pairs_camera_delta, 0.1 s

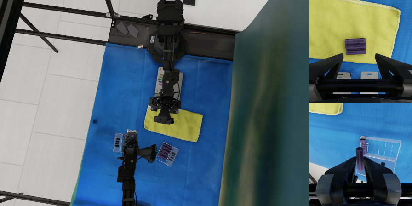R -123 179 1212, -12 -22 97, -18 96 20, 13. L 48 40 1250, -4 42 91, -99 -11 1, 65. Camera 1302, 0 -18 -98

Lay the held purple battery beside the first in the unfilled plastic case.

R: position x=-17 y=+4 z=+36 rotation rx=-3.3 ry=-2.1 rz=-0.6 grip=-7 | L: position x=+8 y=-3 z=+14 rotation rx=+4.1 ry=+1.0 rz=-0.3 grip=+2
